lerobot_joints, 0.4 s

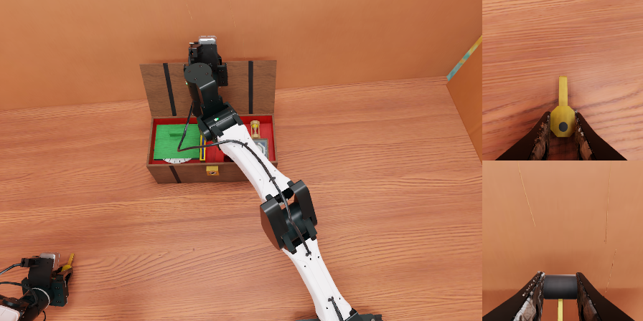R joints 28 147 139 2 31 3, 669 3 293, 100 -6 -7, -6 -100 0, 26. L joints 64 94 33 -17 38 70, 204 434 16, 64 -12 -76, -17 -99 1, 25. Camera 62 -36 909, 43 -3 -90, -9 -100 -1
{"right_j1.pos": 28.1, "right_j2.pos": 147.2, "right_j3.pos": 139.5, "right_j4.pos": 2.5, "right_j5.pos": 30.8, "right_j6.pos": 2.9, "right_grip.pos": 27, "left_j1.pos": 64.2, "left_j2.pos": 93.6, "left_j3.pos": 33.3, "left_j4.pos": -17.3, "left_j5.pos": 38.4, "left_j6.pos": 70.1, "left_grip.pos": 26}

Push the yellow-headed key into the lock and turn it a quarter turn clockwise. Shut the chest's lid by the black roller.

{"right_j1.pos": 30.3, "right_j2.pos": 135.6, "right_j3.pos": 125.8, "right_j4.pos": 0.1, "right_j5.pos": 32.9, "right_j6.pos": 5.5, "right_grip.pos": 0, "left_j1.pos": 63.9, "left_j2.pos": 87.8, "left_j3.pos": 35.4, "left_j4.pos": -23.6, "left_j5.pos": 38.4, "left_j6.pos": 69.8, "left_grip.pos": 0}
